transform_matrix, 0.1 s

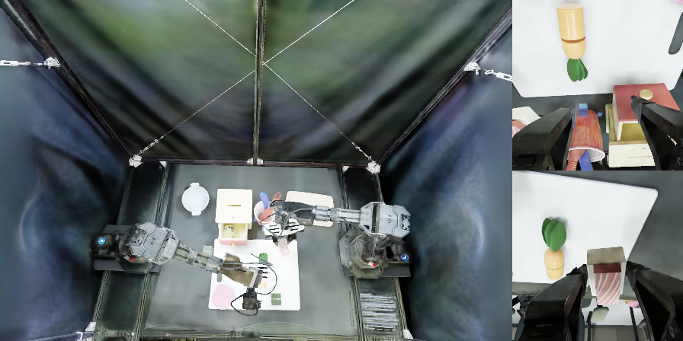R 17 -115 126, -29 -3 -96, 17 -98 -2, 35. L -77 1 141, 24 -1 -97, 1 100 -1, 55. Camera -212 11 1236, 44 -1 -90, 2 -100 2
right matrix: 0.941 0.174 -0.291 0.017 0.171 -0.985 -0.035 -0.115 -0.293 -0.017 -0.956 0.126; gripper: 0.035
left matrix: -0.972 0.012 0.236 -0.077 0.010 1.000 -0.009 0.001 -0.236 -0.006 -0.972 0.141; gripper: 0.055

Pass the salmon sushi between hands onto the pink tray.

right matrix: 0.928 0.242 -0.282 0.033 0.237 -0.970 -0.053 -0.155 -0.286 -0.018 -0.958 0.136; gripper: 0.022
left matrix: -0.960 0.019 0.278 -0.076 0.019 1.000 -0.002 0.035 -0.278 0.004 -0.961 0.129; gripper: 0.056
